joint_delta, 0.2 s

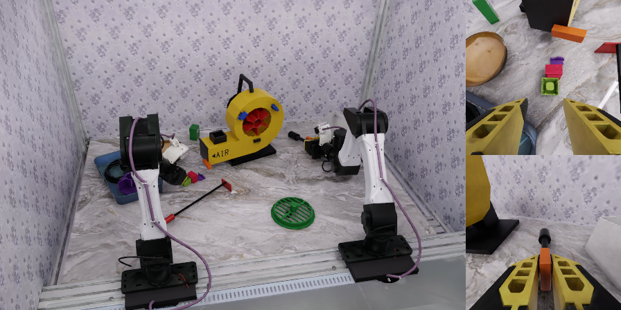R joints -5 136 55 71 -26 -4, 537 -276 42, 92 37 -16, 37 -93 0, 12. L joints 0 100 52 -11 28 46, 394 237 57, 47 -44 -76, -76 -64 -10, 49. Camera -735 226 941, 80 -13 -58, -16 -99 0

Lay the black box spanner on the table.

R500500500500500500488 L500497502493504501501
